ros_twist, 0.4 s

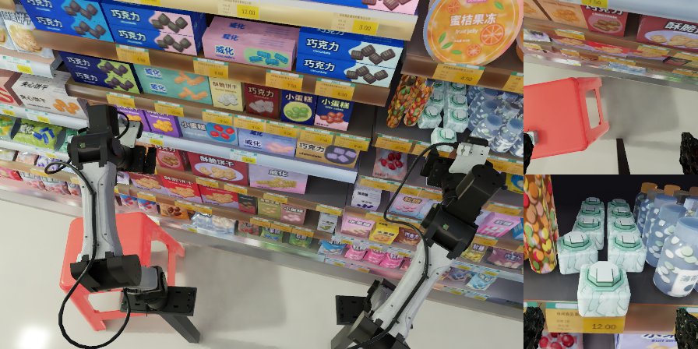R 264 -416 621, 96 -22 -20, -21 -98 4, 84. L 273 354 512, 47 1 -88, -2 -100 -2, 94. Camera -262 -10 1315, 54 3 -84, 6 -100 0

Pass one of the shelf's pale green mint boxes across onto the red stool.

right_twist: {linear: {x: 0.062, y: -0.005, z: -0.052}, angular: {x: 0.09, y: 0.15, z: 0.11}}
right_gripper: {position: 0.083}
left_twist: {linear: {x: 0.000, y: 0.000, z: 0.000}, angular: {x: 0.00, y: 0.00, z: 0.00}}
left_gripper: {position: 0.094}
